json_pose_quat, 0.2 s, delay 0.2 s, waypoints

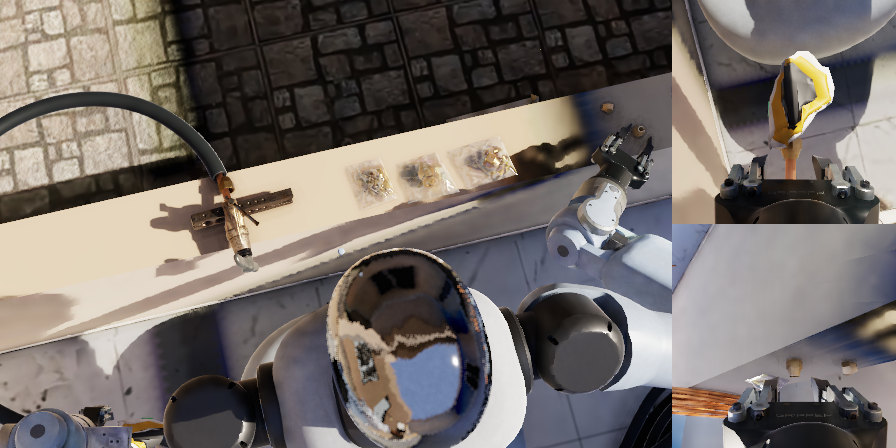R 300 -532 28, 56 -67 -49, 76 65 -1, 36. L 20 444 -27, 0 -1 -100, -97 23 0, 49. Camera -1 67 1396, 19 -5 -98, -23 -97 0
{"right": {"position": [0.300, -0.532, 0.028], "rotation": [0.454, 0.361, 0.786, -0.216], "gripper": 0.036}, "left": {"position": [0.020, 0.444, -0.027], "rotation": [0.003, 0.619, -0.785, 0.003], "gripper": 0.049}}

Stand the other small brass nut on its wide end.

{"right": {"position": [0.327, -0.531, 0.047], "rotation": [0.363, 0.456, 0.792, -0.183], "gripper": 0.037}, "left": {"position": [0.031, 0.454, 0.013], "rotation": [0.033, 0.652, -0.758, 0.014], "gripper": 0.050}}
